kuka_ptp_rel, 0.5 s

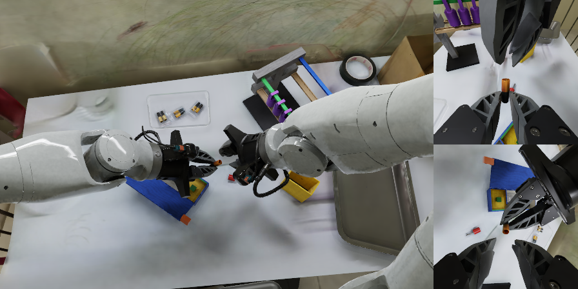R joints 55 -75 -83 -132 41 -11 -8, 332 -80 144, 21 46 -86, 64 60 48, 30. L joints -13 -49 46 -113 -72 0 -12, 331 -38 101, 5 -77 -64, -100 -6 0, 9. Camera 102 -4 864, 34 -6 -94, -12 -99 2

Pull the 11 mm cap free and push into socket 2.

R: PTP_REL {A1 -1.91, A2 -0.73, A3 1.29, A4 0.34, A5 0.72, A6 1.38, A7 -0.76}
R: GRIP(30.5)
L: GRIP(0.0)
